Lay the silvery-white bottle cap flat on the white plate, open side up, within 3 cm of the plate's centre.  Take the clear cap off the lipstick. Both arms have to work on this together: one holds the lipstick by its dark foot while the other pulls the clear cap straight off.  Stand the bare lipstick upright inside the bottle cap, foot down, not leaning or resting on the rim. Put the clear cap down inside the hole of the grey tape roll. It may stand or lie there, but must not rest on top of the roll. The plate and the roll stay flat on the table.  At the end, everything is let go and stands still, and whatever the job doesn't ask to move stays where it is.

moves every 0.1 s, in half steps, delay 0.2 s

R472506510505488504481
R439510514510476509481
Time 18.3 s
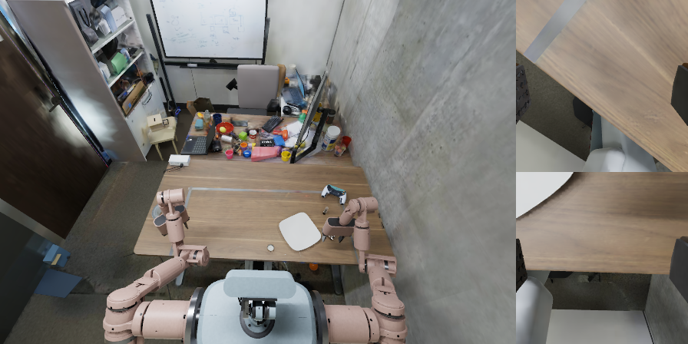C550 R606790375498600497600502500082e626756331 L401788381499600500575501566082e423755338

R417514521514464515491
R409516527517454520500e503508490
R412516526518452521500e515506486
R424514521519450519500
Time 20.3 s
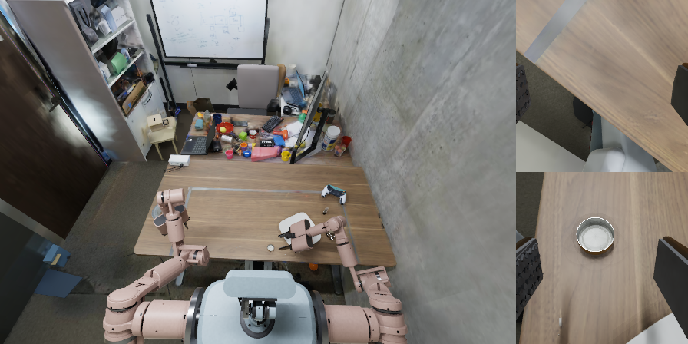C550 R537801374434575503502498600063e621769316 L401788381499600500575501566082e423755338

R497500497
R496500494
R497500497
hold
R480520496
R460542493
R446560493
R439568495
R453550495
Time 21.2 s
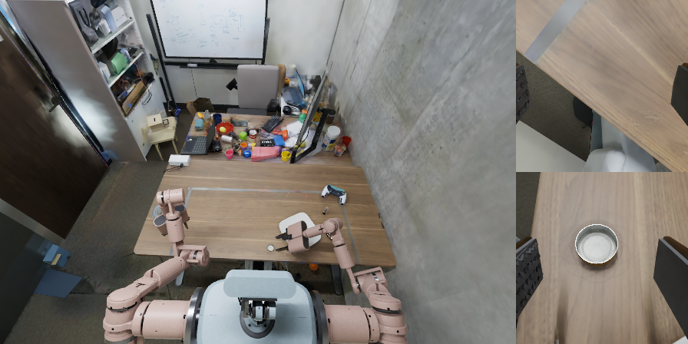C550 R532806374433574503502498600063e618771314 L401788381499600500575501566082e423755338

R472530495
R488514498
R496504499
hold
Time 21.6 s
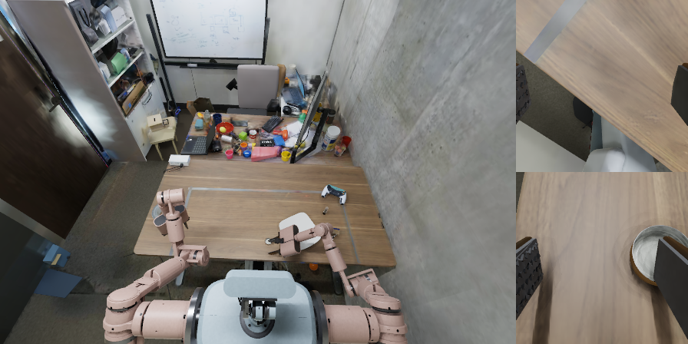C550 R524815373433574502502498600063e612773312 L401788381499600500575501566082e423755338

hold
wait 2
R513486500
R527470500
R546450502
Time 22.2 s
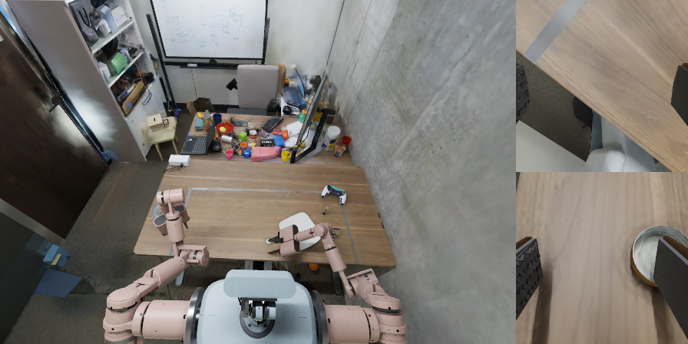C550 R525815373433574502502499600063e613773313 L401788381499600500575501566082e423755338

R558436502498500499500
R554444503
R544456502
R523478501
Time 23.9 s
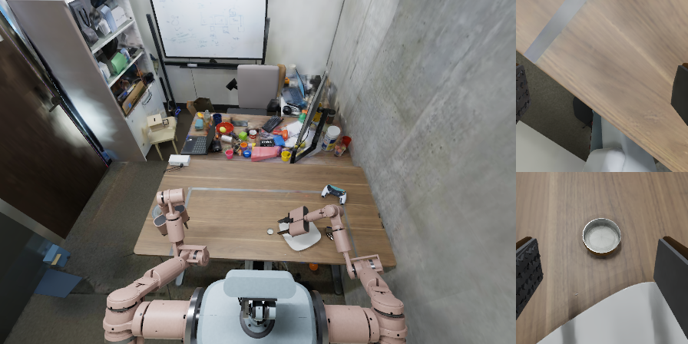C550 R537801397434574508511499599063e614762328 L401788381499600500575501566082e423755338

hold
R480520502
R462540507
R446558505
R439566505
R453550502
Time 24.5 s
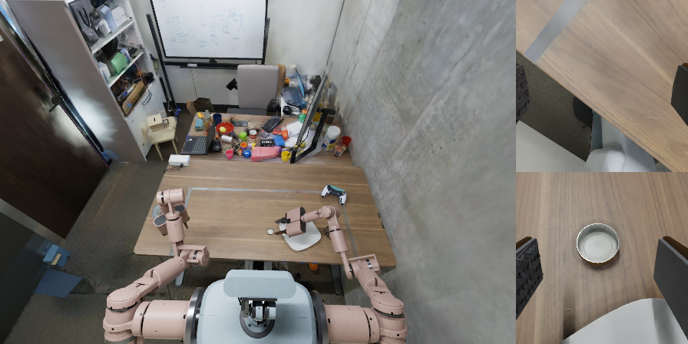C550 R532806398434574508511498599063e611763328 L401788381499600500575501566082e423755338

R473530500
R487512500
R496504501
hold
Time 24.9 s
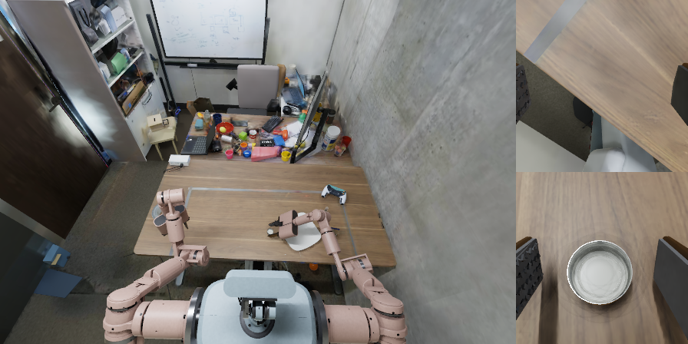C550 R525816398433574508511499599063e605764327 L401788381499600500575501566082e423755338

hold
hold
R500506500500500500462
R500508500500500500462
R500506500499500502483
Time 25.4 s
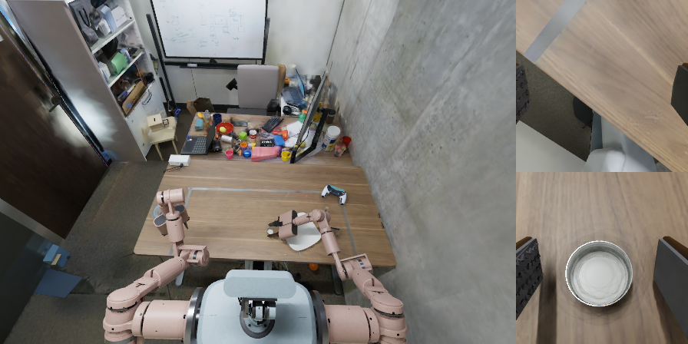C550 R524816398433574508511499599052e604764327 L401788381499600500575501566082e423755338

R500502500500500500488
R500502500500500500488
R500502500500500500488
R503474503500506500490
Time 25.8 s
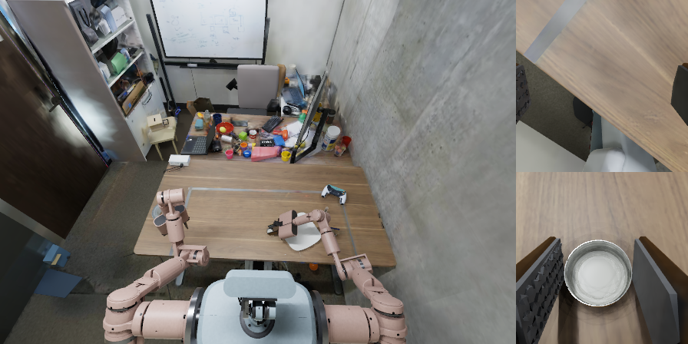C550 R524816399433574508510499599038e604764327 L401788381499600500575501566082e423755338

R503448503500510500490
R510444514500528500490
R519450525500548500490
R528472524503554499490
R532484519503554499490
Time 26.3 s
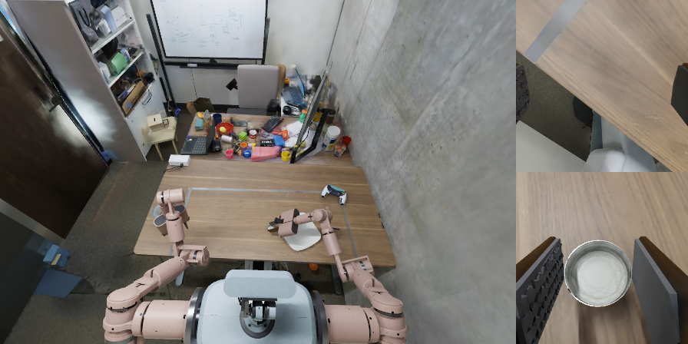C550 R526807401435574518527501596038e606766324 L401788381499600500575501566082e423755338

R531492514503554499490
R527492513503554499490
R523494506500554500490
R522494503500554500490
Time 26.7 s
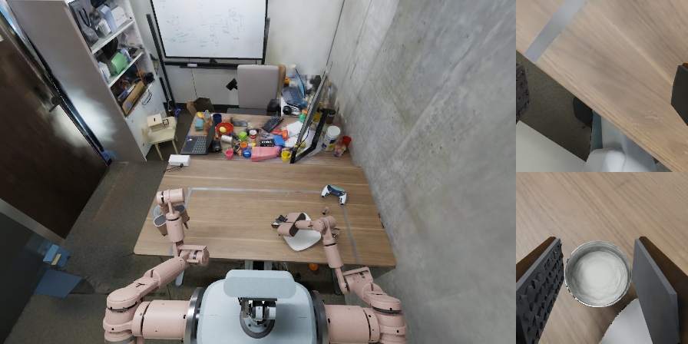C550 R533804405448574543564500577038e604773314 L401788381499600500575501566082e423755338

R520496498501554498490
R519496494501554498490
R520496485502554501490e434508457
R523496482502554501490e440502464
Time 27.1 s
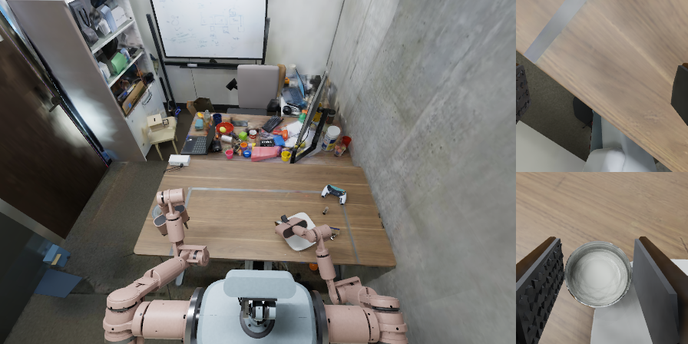C550 R539803407470574560590500544038e593777305 L401788381499600500575501566082e423755338

R530496478501554498490
R531494476500554500490
R536494474500554500490e453490489
R541494471498554499490e470488507
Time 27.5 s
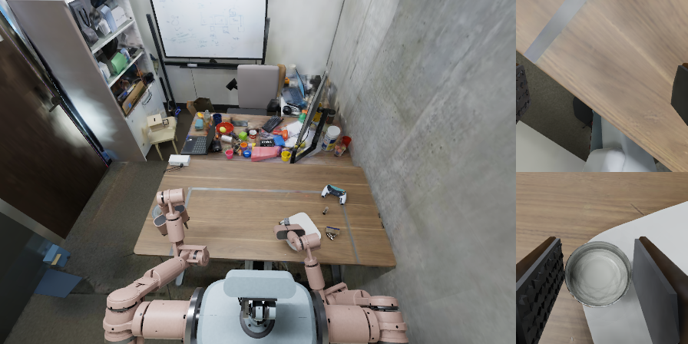C550 R545802403497574568600500505038e580778297 L401788381499600500575501566082e423755338

R553492473499552497490
R557492472500554500490
R562494470500552500490e487488521
R564494471498548499490e507490536
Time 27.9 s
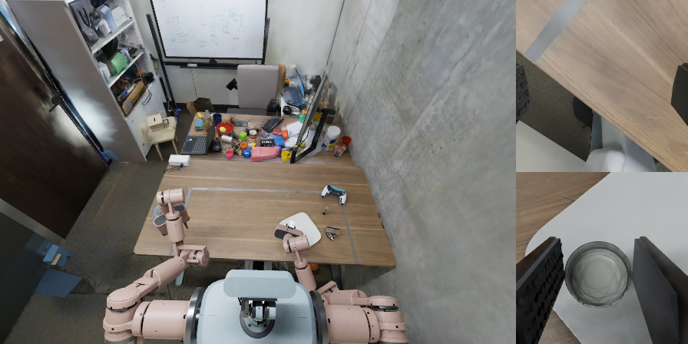C550 R556801398524574563593501464038e571776296 L401788381499600500575501566082e423755338

R542492488501526496490
R511496497501506498490
hold
hold
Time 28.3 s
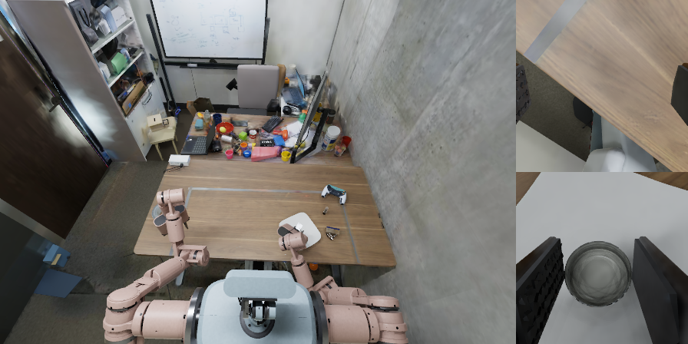C550 R566800393540574555580500441038e570774300 L401788381499600500575501566082e423755338

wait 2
R506512513
R515524526
R524548531e551506529
R523564533e562508529
R520554521
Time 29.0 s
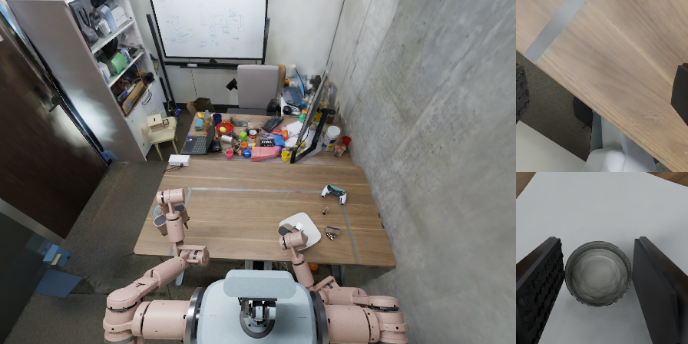C550 R567804396539574554581501441038e572774301 L401788381499600500575501566082e423755338

R508536507
R502524501
R500520500e522500511
R500510500e521500513
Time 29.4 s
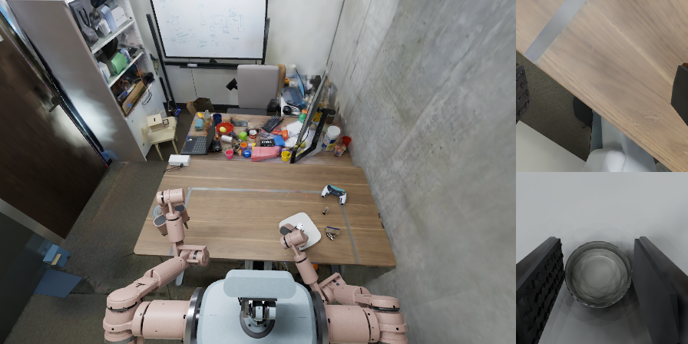C550 R570813400540574555581500441038e579775304 L401788381499600500575501566082e423755338

R502504501
hold
hold
R503498499500500500517
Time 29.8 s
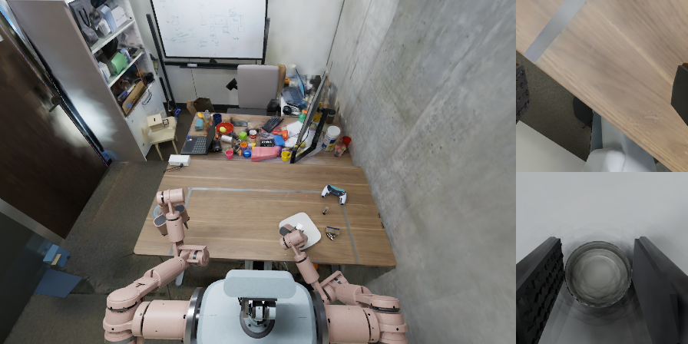C550 R570814400539573555581501441038e581775305 L401788381499600500575501566082e423755338

R501496498500500500517
R500498500500500500508
Re506498508
R494468492
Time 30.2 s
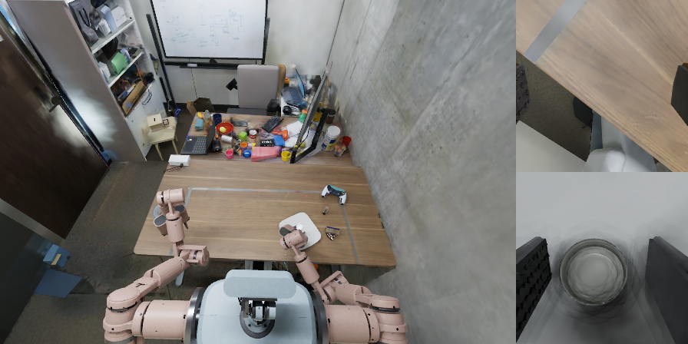C550 R570815400540574555581500441053e581775305 L401788381499600500575501566082e423755338

R489436484
R518422510506510496500
R550420540511520491500e509468564
R583446567515528486500e523466573
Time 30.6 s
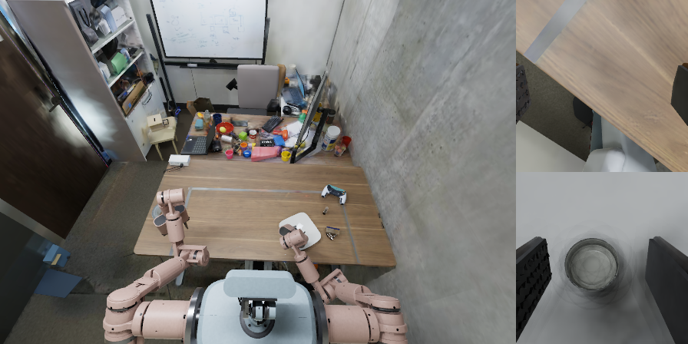C550 R569807398541574554580500440053e581774308 L401788381499600500575501566082e423755338

R605472585516530484500
R612488587514530483500
R611488587514530483500
R590490572510522489500
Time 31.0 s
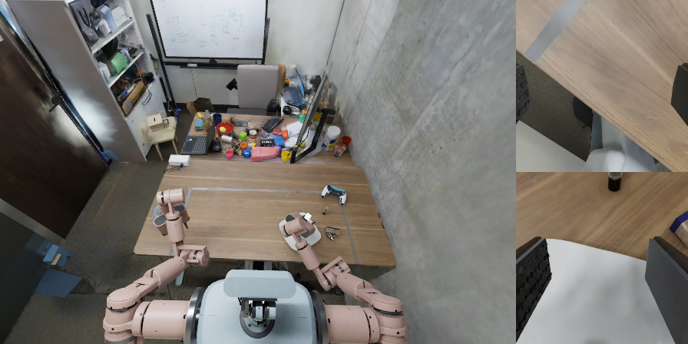C550 R586798411557564551567500426053e583768319 L401788381499600500575501566082e423755338

R570490557507514492500
R539494530504506495500
R511496510e511492512
Re508496507
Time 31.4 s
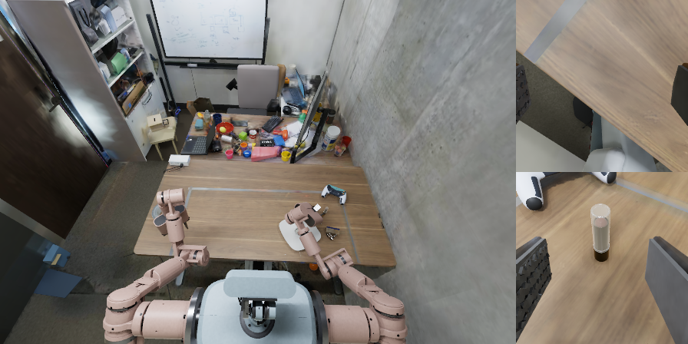C550 R603797424569556546556500417053e585762328 L401788381499600500575501566082e423755338

hold
hold
hold
hold
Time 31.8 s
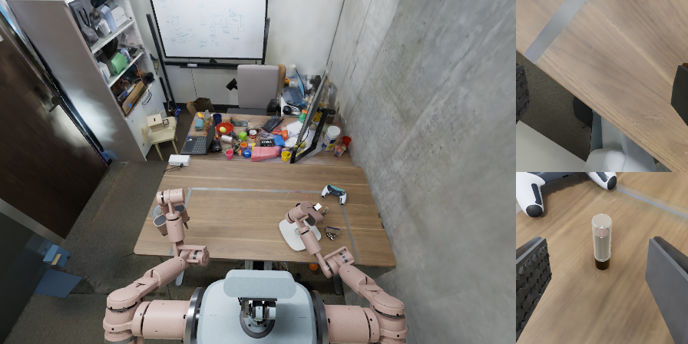C550 R604796425569555547556500417053e586761329 L401788381499600500575501566082e423755338

R507518504499500502488
R516538507499500502488
R529566514498500499495
R536586518
R540574519
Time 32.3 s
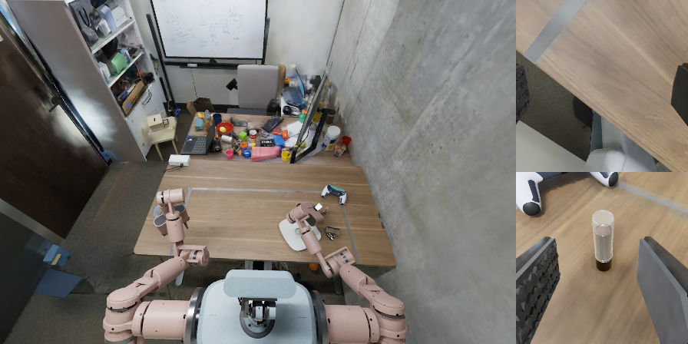C550 R606801427569555547556501417043e587761329 L401788381499600500575501566082e423755338

R537554521
R528532518
R519516513
R510506508
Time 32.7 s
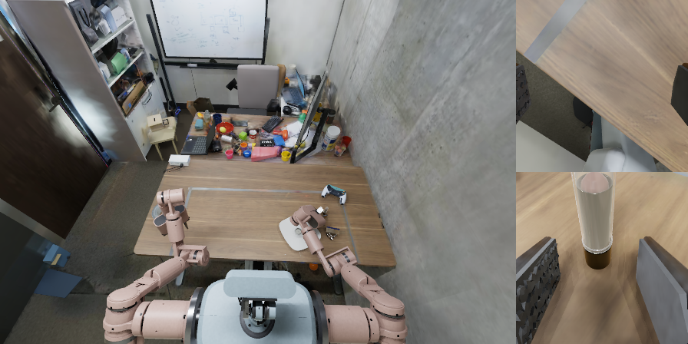C550 R613816430569556546556500417043e588760330 L401788381499600500575501566082e423755338

R504502501
hold
hold
R499500502500500500495 L514500502503506499495
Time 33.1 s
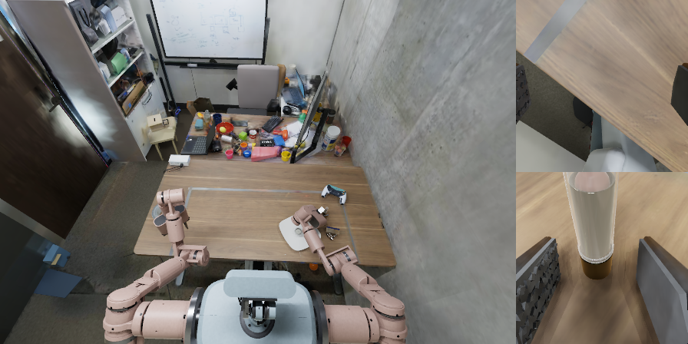C550 R614817431569556546556500417043e589760331 L401788381499600500575501566082e424755338

R499500502502500501495 L527502507504510499495
R499500502502500501491 L547504511507518498491
R500500500500500500491 L559504513508526496491
R500500500500500500491 L561504512510530495491
R500500500500500500491 L561502514512532496491
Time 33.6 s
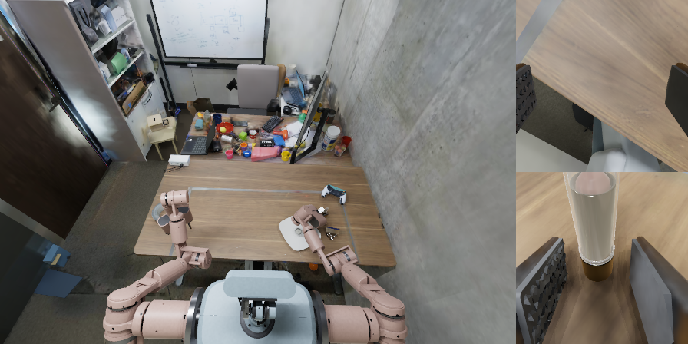C550 R615817432569556546556500417033e589759331 L408788383500600504581498558073e427756336

R500500500500500500491 L557504512512532496491e501518484
R500500500500500500491 L555504512510532495491e492518485
R500500500500500500491 L549504510510534495491
R500500500500500500491 L547502509512532496491
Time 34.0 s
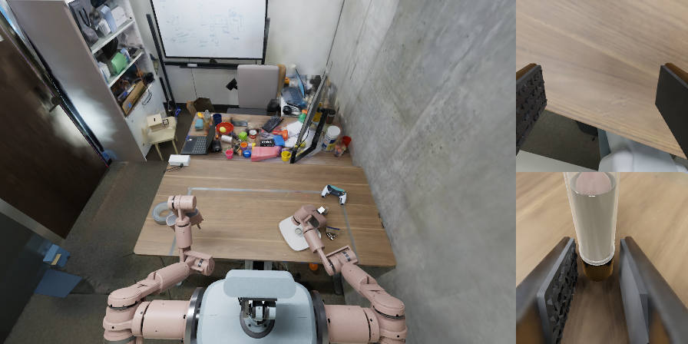C550 R615817432569556547556500417019e589760331 L422789386506599512593490534060e430759333

R500476500500500500492 L546504509512532496491
R498452499500498500495 L546504509512532496491e478518489
R465436493502480501495 L546502509510532495492e496512488
R431430486502462501505 L541504509512532496495
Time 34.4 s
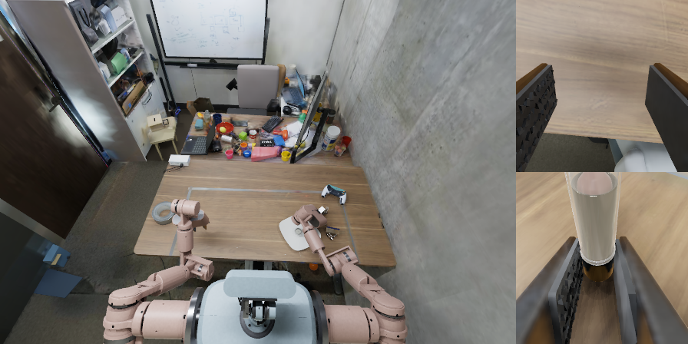C550 R615814432569556546556500417017e590761330 L430789388512598518598485513049e430761330

R406464473500450500500 L543502510512530496500
R394490470500446500500 L546502507511530493500e525500487
R395506468500444500500 L544502508511532493500
R402504472502442501500 L542502507510530495500
